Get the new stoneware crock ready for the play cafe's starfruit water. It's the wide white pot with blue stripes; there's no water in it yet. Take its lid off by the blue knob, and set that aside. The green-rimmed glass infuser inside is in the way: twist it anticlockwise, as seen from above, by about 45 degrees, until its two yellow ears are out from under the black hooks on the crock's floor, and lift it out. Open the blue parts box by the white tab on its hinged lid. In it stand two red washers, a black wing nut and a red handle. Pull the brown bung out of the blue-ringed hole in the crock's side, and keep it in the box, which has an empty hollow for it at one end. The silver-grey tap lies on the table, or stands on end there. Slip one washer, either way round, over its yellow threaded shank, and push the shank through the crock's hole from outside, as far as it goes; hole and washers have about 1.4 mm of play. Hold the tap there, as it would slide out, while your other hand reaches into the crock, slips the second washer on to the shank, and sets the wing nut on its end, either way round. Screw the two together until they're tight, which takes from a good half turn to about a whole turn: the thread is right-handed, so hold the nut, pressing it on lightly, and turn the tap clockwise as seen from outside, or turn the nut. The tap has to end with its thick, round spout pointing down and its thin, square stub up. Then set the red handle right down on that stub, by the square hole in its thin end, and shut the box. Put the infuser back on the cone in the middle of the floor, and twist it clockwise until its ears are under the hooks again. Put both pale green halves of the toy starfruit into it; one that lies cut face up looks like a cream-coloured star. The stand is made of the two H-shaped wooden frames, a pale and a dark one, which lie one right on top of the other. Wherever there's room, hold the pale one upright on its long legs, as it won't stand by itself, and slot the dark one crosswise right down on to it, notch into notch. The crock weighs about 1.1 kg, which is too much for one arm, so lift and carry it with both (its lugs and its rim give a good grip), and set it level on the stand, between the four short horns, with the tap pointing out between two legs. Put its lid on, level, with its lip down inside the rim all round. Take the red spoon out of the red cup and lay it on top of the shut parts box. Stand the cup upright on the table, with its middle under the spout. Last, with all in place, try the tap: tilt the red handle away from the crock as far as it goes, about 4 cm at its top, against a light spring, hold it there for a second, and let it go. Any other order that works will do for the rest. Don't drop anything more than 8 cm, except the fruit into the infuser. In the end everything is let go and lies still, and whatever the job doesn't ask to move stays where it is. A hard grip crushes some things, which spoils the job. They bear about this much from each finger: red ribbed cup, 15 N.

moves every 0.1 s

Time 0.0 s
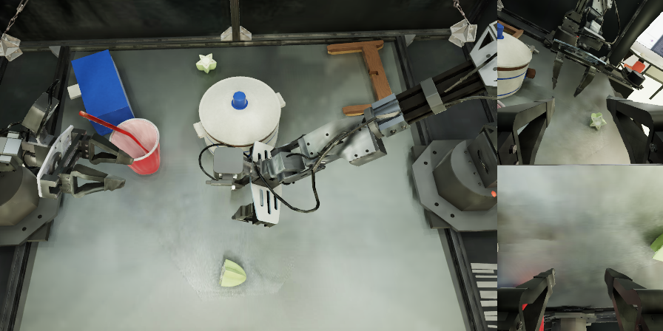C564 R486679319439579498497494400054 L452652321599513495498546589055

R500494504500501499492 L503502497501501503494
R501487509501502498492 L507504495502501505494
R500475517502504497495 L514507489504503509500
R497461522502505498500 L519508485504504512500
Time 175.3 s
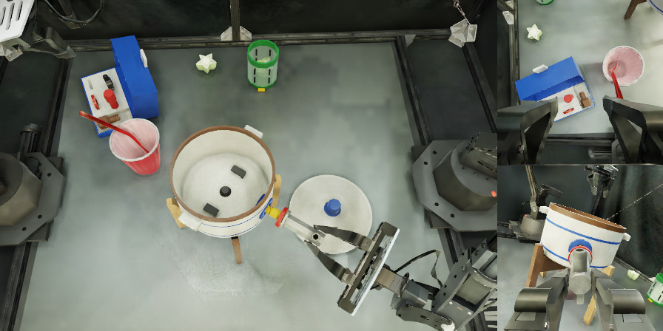C564 R522660300415503552550475583022 L427627370540591513498487599047

L482508520493487495500
L480509522493486493500
L484509519494488495500
L484511520495488494500
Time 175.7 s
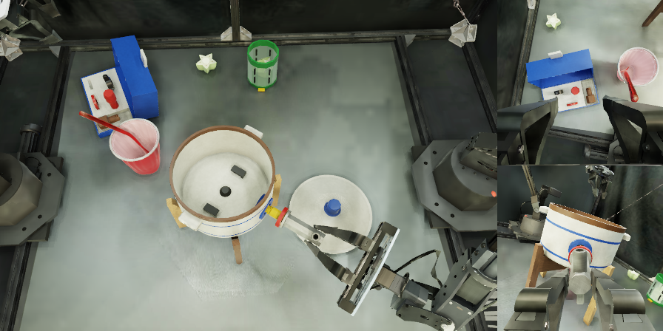C564 R522660300415503552550475583022 L420628377544588516481491598047

L483514520494488492500
L481526523495486491500
L485537520496488492500
L494531511497494494500
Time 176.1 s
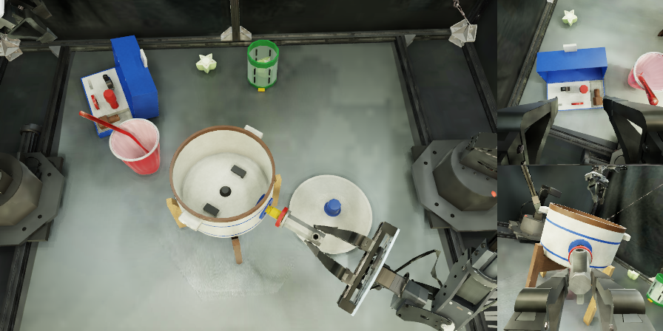C564 R522660300415503552550475583022 L413634383549584522467495594047

L498534506497497495500
L501541503497498496500
L500548504498497496500
L500535503498498497500
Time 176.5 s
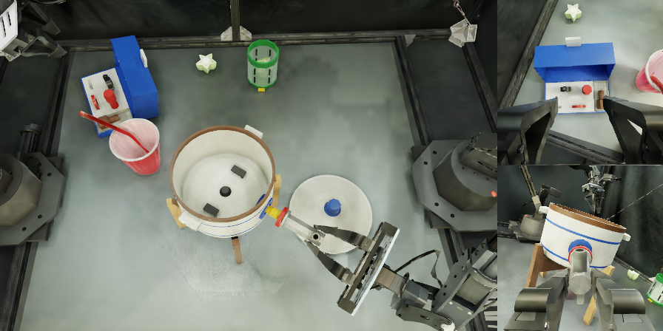C564 R522660300415503552550475583022 L413645385552582524465495594047

L499535503497498497500
L499541502497498498500
L499548502497497498500
L500537501496497498500
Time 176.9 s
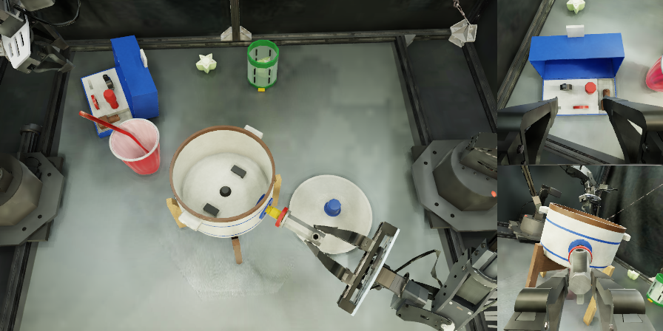C564 R522660300415503552550475583022 L412656386553581526464494593047

L499537501496497499500
L499543500496498500500
L498549500496498500500
L498538499495498500500
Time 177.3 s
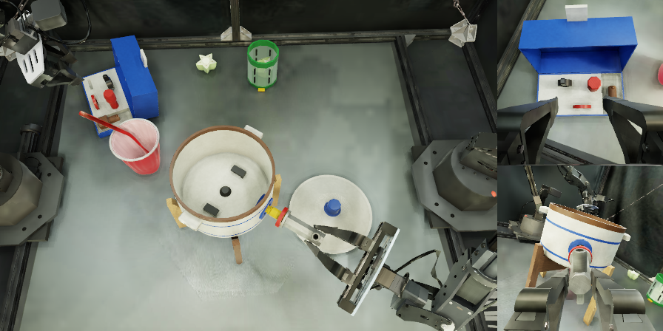C564 R522660300415503552550475583022 L412668387552582526463495593047

L498534499495497501500
L499534498495498501500
L499534497496499501500
L500530495496499501500
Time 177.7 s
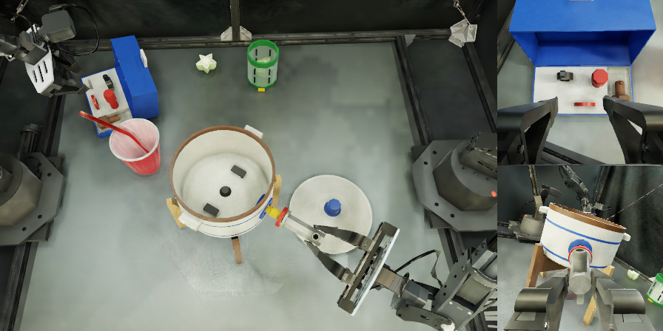C564 R522660300415503552550475583022 L411677388550583525461495592047

L500526494496499501500
L501520494496500500500
L501518494496500500500
L501517494496500501500
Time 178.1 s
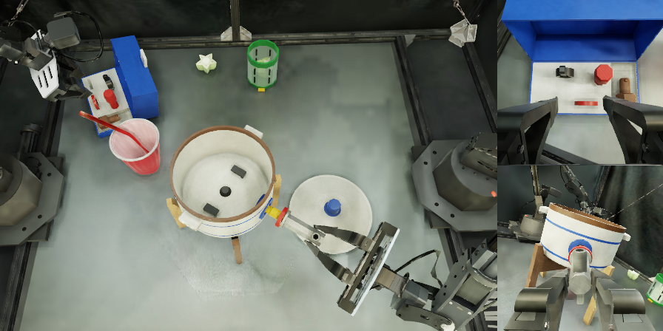C564 R522660300415503552550475583022 L410681388549583525461495592047

L501517493496500501500
L501517493496501501500
L501517493496501501500
L501516493496500500500
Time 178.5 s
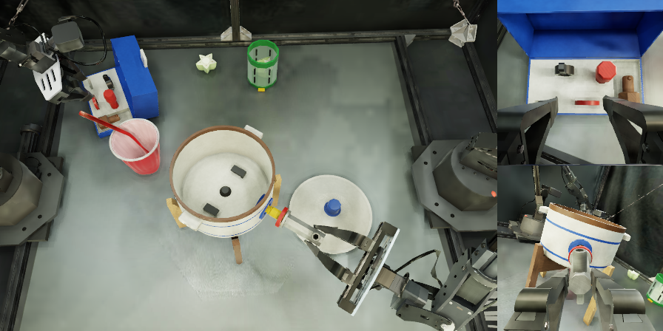C564 R522660300415503552550475583022 L410684388548584525461495592047

L501513492496500500500
L501510492496500500500
L501509492497500500500
L501509493497500500500
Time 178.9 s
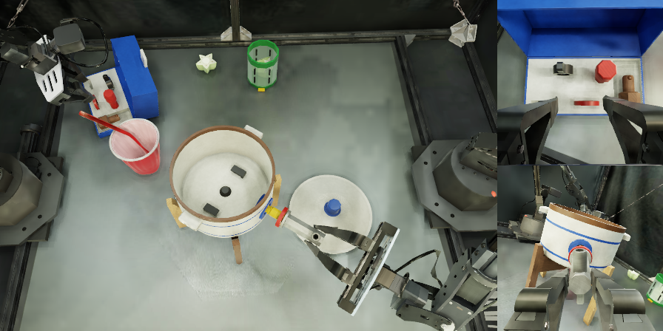C564 R522660300415503552550475583022 L410685388548584524461495592047

L501509493496500500500
L501508493496500499500
L500507493
L500504496
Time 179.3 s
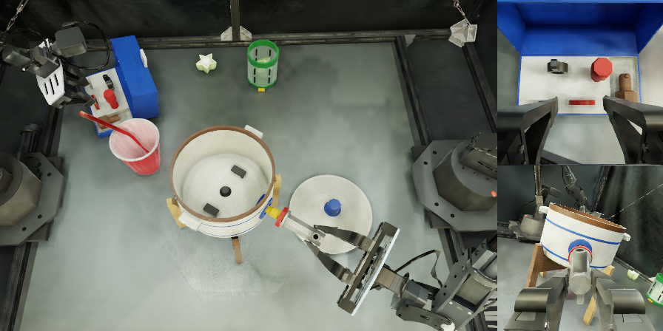C564 R522660300415503552550475583022 L411687386548585522462498592047

L500502499
hold
hold
hold
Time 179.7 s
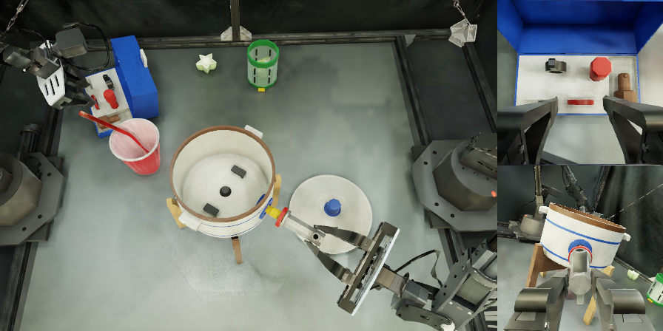C564 R522660300415503552550475583022 L411687386548585521461499592047

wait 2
R498500501 L499502500
R497500502 L499506500
R494500503 L499512499
R492500504 L499514500
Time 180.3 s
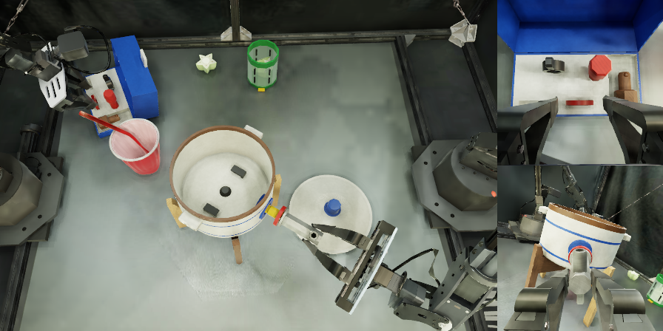C564 R521660301415503552550475583022 L411689386549585521463499593047

R494500504 L499510501
R494500503 L499509500
R494500502 L499509500
R493500503 L499509500
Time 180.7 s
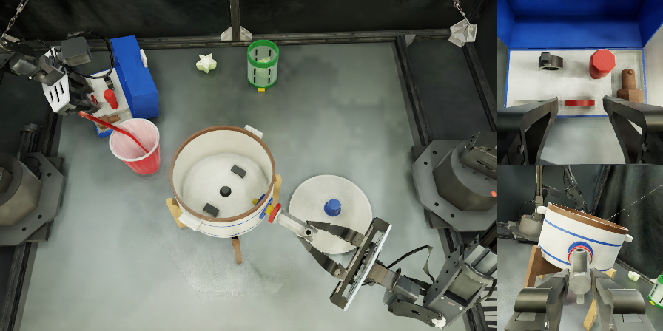C564 R519660302415503552550475583022 L411693386549585521462499593047

R495500502 L499507500
R495500502501501499490 L499506500
R494500502 L499506500
R494500502 L499505500
